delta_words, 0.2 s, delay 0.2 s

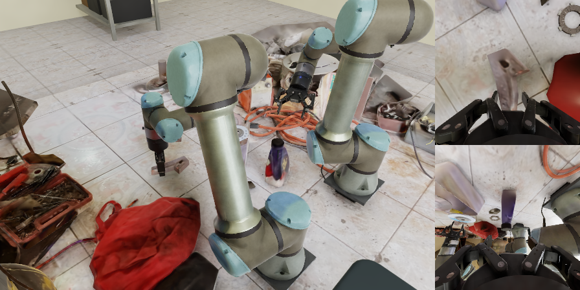R 282 646 1008, -35 55 -76, 90 -3 -43, 88. L -214 830 903, 0 100 0, 22 0 -98, 63. Camera 884, 0 62 79, 100 -1 0

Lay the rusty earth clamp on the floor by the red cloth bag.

R right 0 L left 34 down 8 near 42 ccw 1 close 40
